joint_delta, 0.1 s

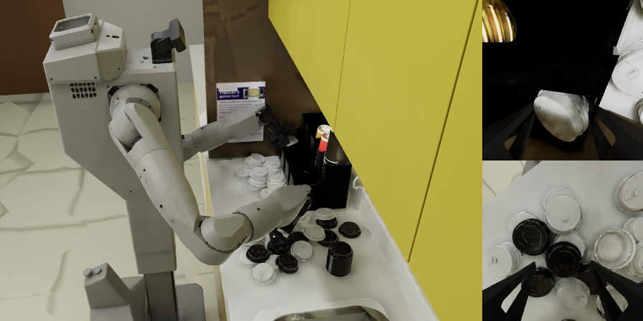R joints -47 -58 71 100 8 18 81, 449 -235 76, -29 19 -94, 57 82 -1, 89. L joints 6 5 8 -101 -87 -6 72, 618 318 97, 58 5 -82, -82 1 -58, 80. Camera 126 -1529 1305, 12 82 -56, 99 -15 0

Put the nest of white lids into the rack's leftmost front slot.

R500500500500500500500501 L495500499506497501490497
